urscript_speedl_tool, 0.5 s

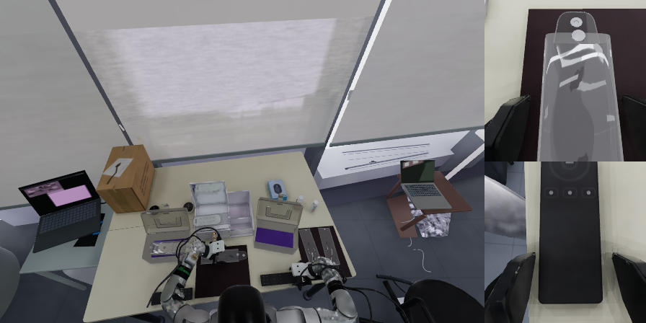R 217 1056 240, -61 79 -4, -8 0 100, 57. L -83 1050 331, 74 68 6, 8 0 -100, 67. Camera 1071, 0 76 65, 100 0 0

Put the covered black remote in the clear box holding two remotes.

speedl(in_tool([0.000, 0.000, 0.000, 0.00, 0.01, 0.00]), a=5) # right
rq_move(166) # right
speedl(in_tool([0.000, -0.001, -0.001, 0.01, 0.00, 0.00]), a=5) # left
rq_move(131) # left
